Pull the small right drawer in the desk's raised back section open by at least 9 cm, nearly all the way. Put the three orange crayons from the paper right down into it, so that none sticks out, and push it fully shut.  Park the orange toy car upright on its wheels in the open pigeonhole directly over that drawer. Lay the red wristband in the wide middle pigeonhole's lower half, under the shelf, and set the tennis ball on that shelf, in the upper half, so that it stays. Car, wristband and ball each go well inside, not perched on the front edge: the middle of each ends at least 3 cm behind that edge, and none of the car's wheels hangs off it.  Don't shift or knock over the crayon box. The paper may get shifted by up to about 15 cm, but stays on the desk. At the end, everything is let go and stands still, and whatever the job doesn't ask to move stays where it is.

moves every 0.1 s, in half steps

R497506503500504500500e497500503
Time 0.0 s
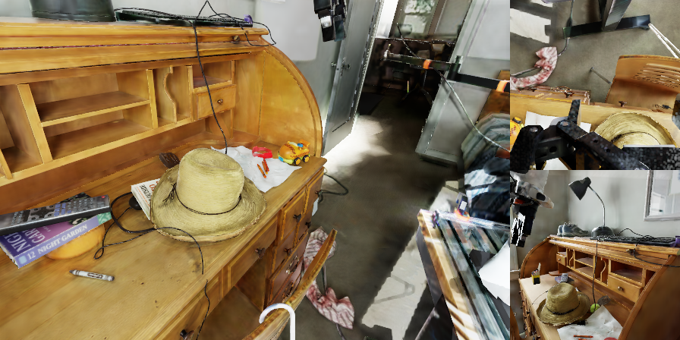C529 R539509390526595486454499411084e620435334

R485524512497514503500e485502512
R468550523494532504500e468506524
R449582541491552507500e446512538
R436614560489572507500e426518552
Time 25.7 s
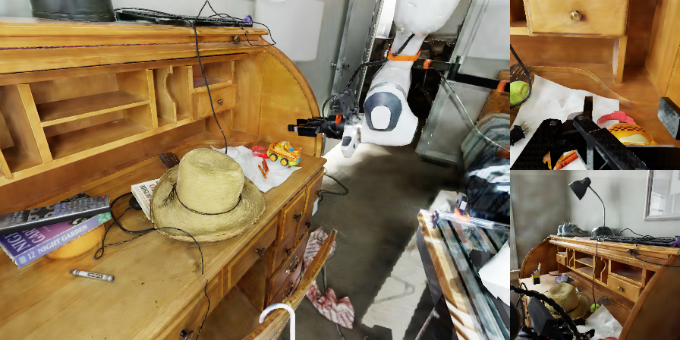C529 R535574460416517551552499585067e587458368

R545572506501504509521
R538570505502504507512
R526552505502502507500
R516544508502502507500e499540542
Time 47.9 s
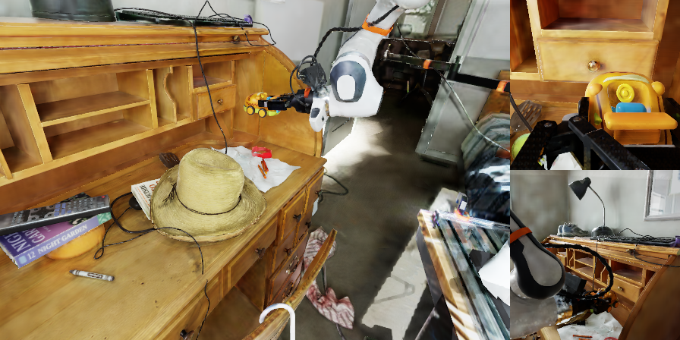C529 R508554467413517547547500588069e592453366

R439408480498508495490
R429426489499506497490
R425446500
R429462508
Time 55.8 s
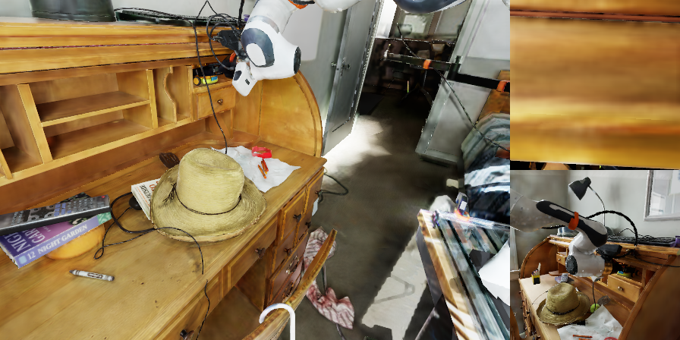C529 R456539485415520550550498586084e570479373

R527490484
R539486474
R561482462
R577482452
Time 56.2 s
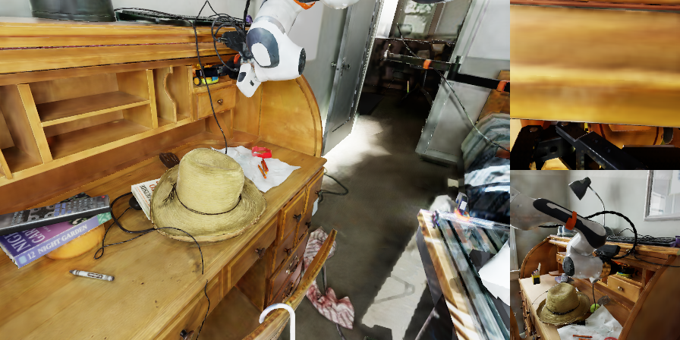C529 R460539484415519550550498586084e572475372

R590494446494498494500
R598506442491496488500
R574504448493494491500
R565524449489490483500
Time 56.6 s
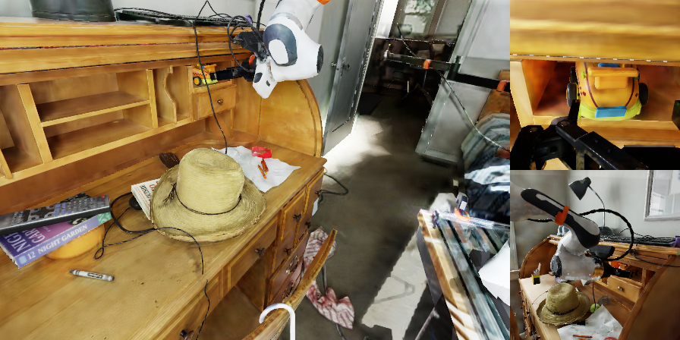C529 R471540480417524550551498586084e577466369

R559544454485488476500
R551552459482488474500
R539566469480490474462
R525572477480492474462
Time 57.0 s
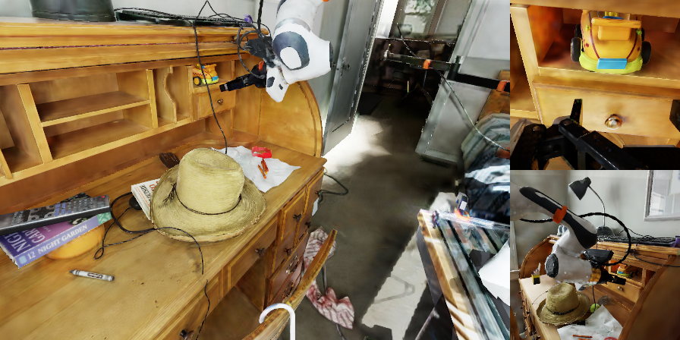C529 R479550476418538543545497589076e580463368

R514572484482494474464
R507558492484496479474
R496552499487498484483
R491544507490500486492
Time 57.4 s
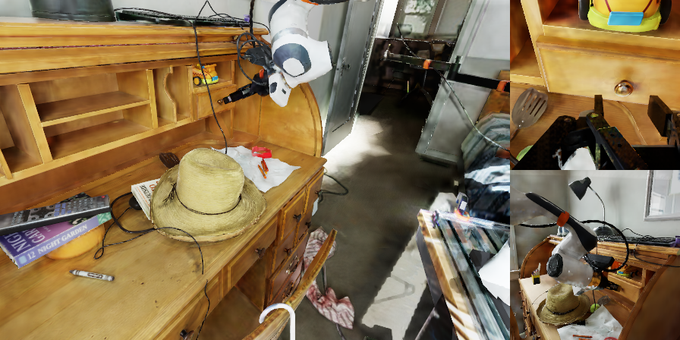C529 R481559473421548537542499591045e578465369

R486536514491502488500
R477524522495502492500
R472512524496502494500
R471504526
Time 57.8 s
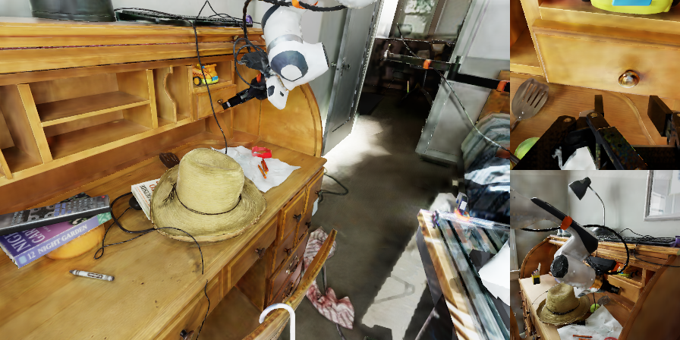C529 R480563473422552535540499592045e577468370

R471500526
R472500524
R475500523
R475500521
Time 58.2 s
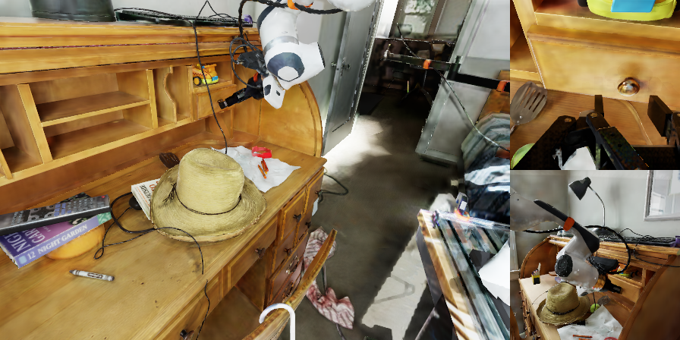C529 R477563475422552534540500592045e576470371

R478500520
R481500517
R484500515
R487500512
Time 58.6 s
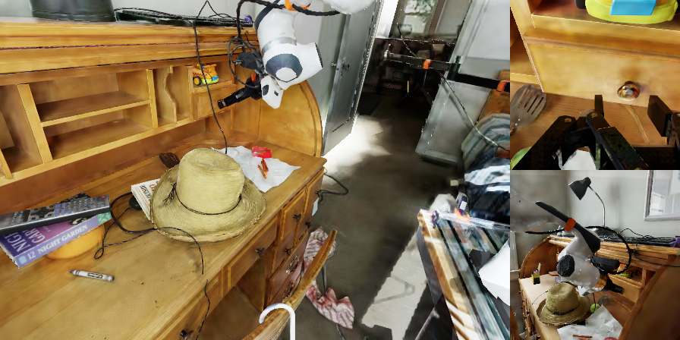C529 R476564476422552534540500592045e575471372

R487498512
R490498511
R490498511
R490498509498504499460
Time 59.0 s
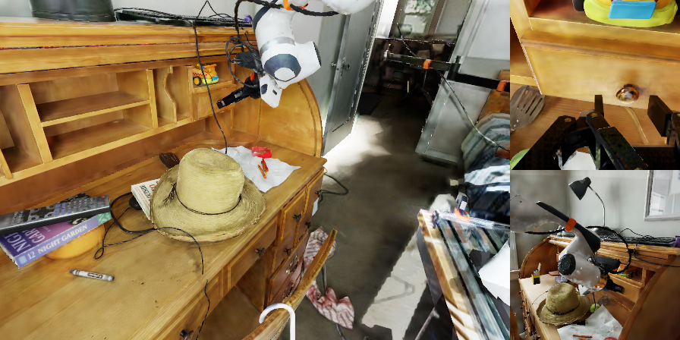C529 R475563476423553535541499591044e574472372

R493500508500504500460
R498500506500502500460
R501500504500500500468
R500500500500500500476
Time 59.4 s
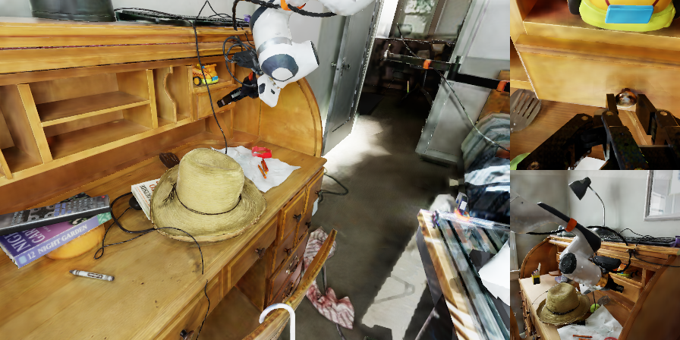C529 R475563477424553536542499591022e574473372

R501500498499500502478
R501500498499500502478
R501500498499500502478
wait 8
R509500493
R518500485
R543500471
R568500454
R588500440
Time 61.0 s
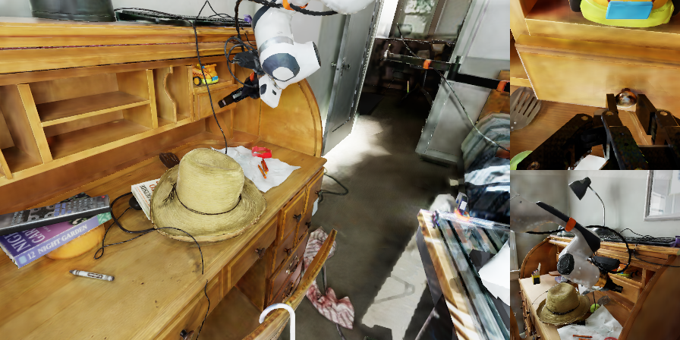C529 R477563476424553537543499590022e575471371

R596500435
R595500437
R579498448
R571498451
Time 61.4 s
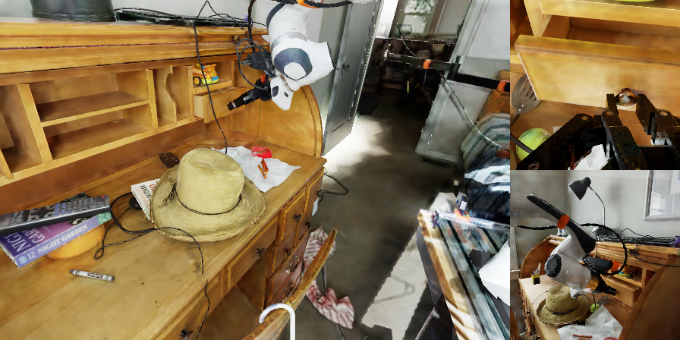C529 R484563471424553537543499590022e579465369

R565498456
R560498458
R557498461
R553498464
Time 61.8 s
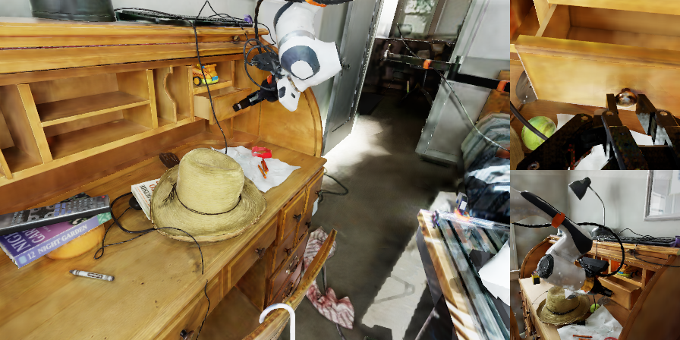C529 R489563468424554537543499590022e582461367

R551498465
R548498467
R548498468
R543498471
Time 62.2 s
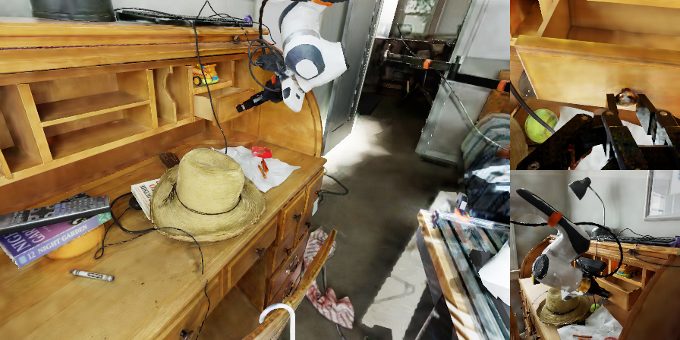C529 R492564466424554536543500590022e583459367

R537498473
R534498476
R531498479
R528498481
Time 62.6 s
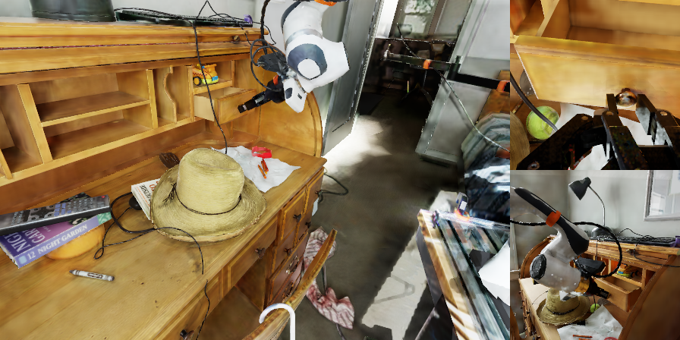C529 R493564465424554536543500590022e584458366

R528498481
R526498482
R520498486
R512498490
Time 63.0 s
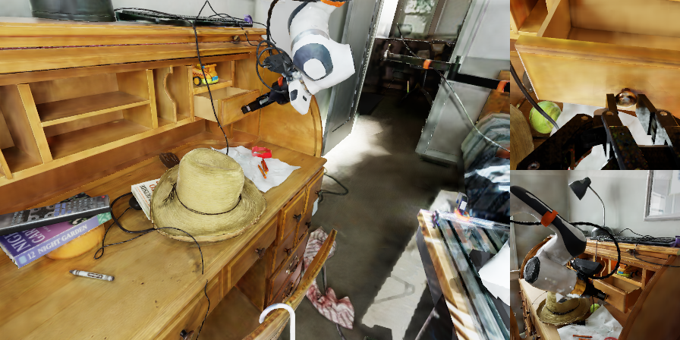C529 R496564463423553536543500590022e585456365

R504498495
hold
R495498502
R495498502
R495498502
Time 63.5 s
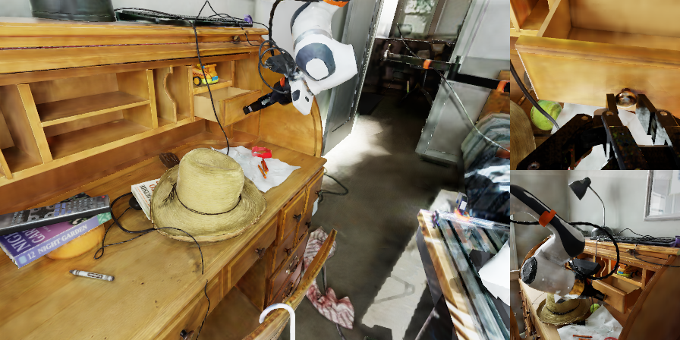C529 R497564463423553536543500590022e586456365

R495498502501500498518
R495498502501500498518
R495498502501500498518
R493498502501498498510
